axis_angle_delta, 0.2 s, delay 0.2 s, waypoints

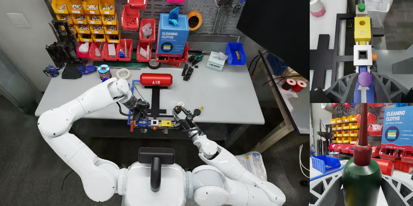R 445 -108 146, 83 55 4, 55 -83 0, 44. L 396 69 105, 0 -47 -88, -100 0 0, 20. Camera -143 2 1061, 56 2 -83, 5 -100 1

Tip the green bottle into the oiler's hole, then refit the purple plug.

right position: -1.3 2.5 0.8; rotation: 0.55 -0.60 0.57 1.7; gripper: 0.0
left position: 0.0 0.0 0.0; rotation: 0.00 0.30 0.95 0.4; gripper: 0.0
